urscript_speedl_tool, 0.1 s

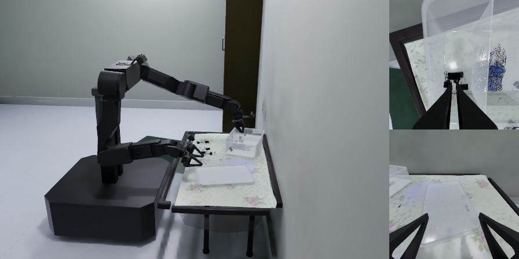R 31 723 1545, 92 37 -10, -10 -1 -99, 99. L 300 758 2035, 29 95 -9, -36 2 -93, 9. Camera 828, 0 34 94, 100 0 0

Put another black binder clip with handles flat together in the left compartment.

speedl(in_tool([0.000, 0.000, 0.000, 0.00, 0.00, 0.00]), a=5) # right
rq_move(2) # right
speedl(in_tool([-0.019, -0.008, 0.026, 0.05, -0.05, -0.04]), a=5) # left
rq_move(200) # left
